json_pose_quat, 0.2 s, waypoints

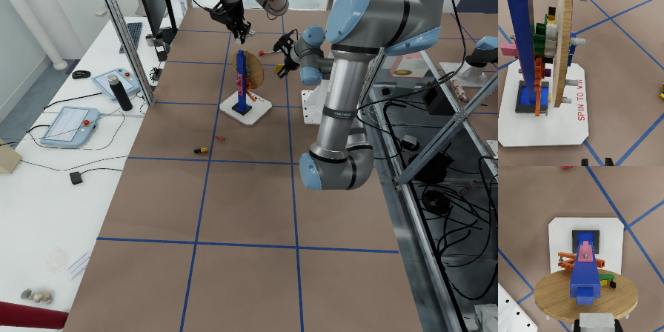R 466 23 407, -12 -15 -98, 80 -60 -1, 32. L 268 78 272, 26 -46 -85, -62 -75 22, 18. Camera 383 1114 1006, 2 -57 -82, -100 -4 0
{"right": {"position": [0.466, 0.023, 0.407], "rotation": [0.041, 0.889, 0.447, -0.091], "gripper": 0.032}, "left": {"position": [0.268, 0.078, 0.272], "rotation": [0.185, 0.913, -0.299, 0.205], "gripper": 0.018}}

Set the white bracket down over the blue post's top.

{"right": {"position": [0.463, 0.036, 0.389], "rotation": [0.052, 0.890, 0.442, -0.098], "gripper": 0.000}, "left": {"position": [0.268, 0.078, 0.273], "rotation": [0.184, 0.913, -0.301, 0.205], "gripper": 0.019}}
